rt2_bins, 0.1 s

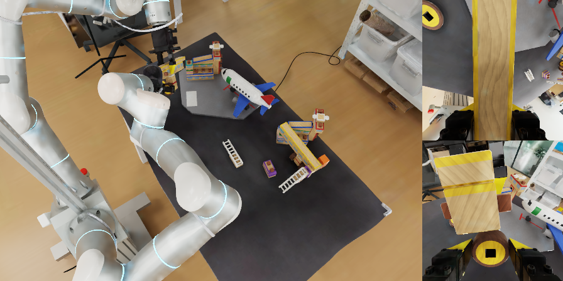R 520 206 184, 62 29 -72, 63 -74 24, 51. L 558 261 215, -27 -64 -72, 67 -66 34, 31. Camera 181 -611 1260, 28 41 -87, 83 -56 0

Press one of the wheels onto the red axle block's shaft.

0 128 128 128 128 128 128 220 128 128 128 128 128 128 255
